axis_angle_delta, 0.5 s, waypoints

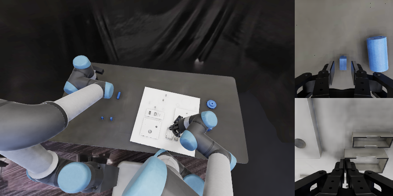R 302 -182 39, 6 43 -90, -99 13 0, 3. L 501 316 52, 0 0 -100, -25 -97 0, 28. Camera 40 -42 951, 44 3 -90, 10 -100 2

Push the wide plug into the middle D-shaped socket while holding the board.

right rotation: 0.13 0.97 -0.20 0.1; gripper: 0.0
left position: 0.0 0.0 -2.1; rotation: 0.50 0.84 -0.21 0.1; gripper: 2.5
